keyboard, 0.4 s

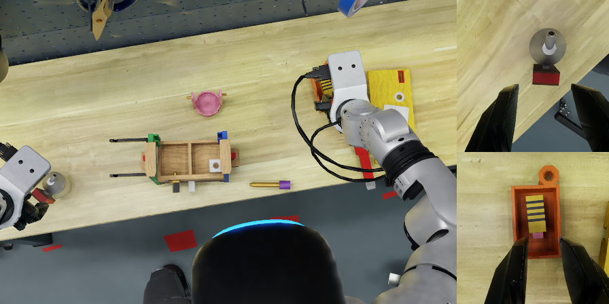R 177 996 258, -7 88 47, 98 -1 18, 26. L -301 947 89, 13 97 21, 79 2 -61, 46. Camera 1029, 0 99 17, 100 0 0

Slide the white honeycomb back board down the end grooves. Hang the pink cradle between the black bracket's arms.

R> d24 r8 s32 i8 e4 j1 z26 L> d44 r28 w25 i2 q7 l1 z13
